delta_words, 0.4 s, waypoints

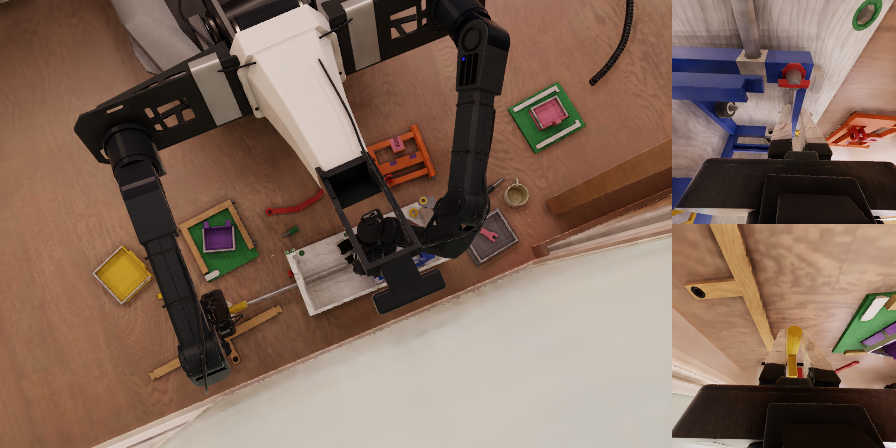R -249 1445 2, 23 97 10, -37 -1 93, 18. L 122 1451 189, 24 97 8, -38 1 92, 8. Camera 1494, 0 99 15, 100 0 0

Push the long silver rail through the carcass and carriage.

R right 13 up 1 away 3 tipaway 0 close 13 L left 2 down 1 away 2 tipaway 0 close 8
